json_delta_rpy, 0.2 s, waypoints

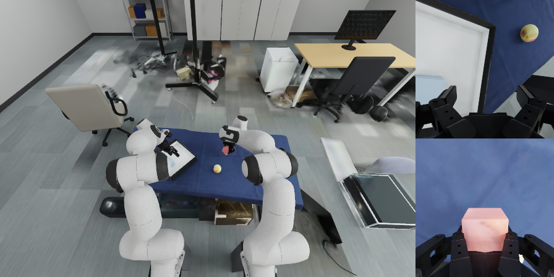R 654 -106 106, -6 22 -97, -83 -55 -8, 39. L 559 274 168, -15 -51 -85, -47 -72 51, 85. Camera -94 12 1149, 64 2 -77, 3 -100 -1

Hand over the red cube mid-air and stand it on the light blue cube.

{"right": {"position": {"x": -23.4, "y": 13.3, "z": 38.7}, "rotation": {"roll": 13.6, "pitch": 5.4, "yaw": -2.4}, "grip": 0.00}, "left": {"position": {"x": -6.1, "y": -38.2, "z": 16.5}, "rotation": {"roll": -10.3, "pitch": 4.2, "yaw": 4.0}}}
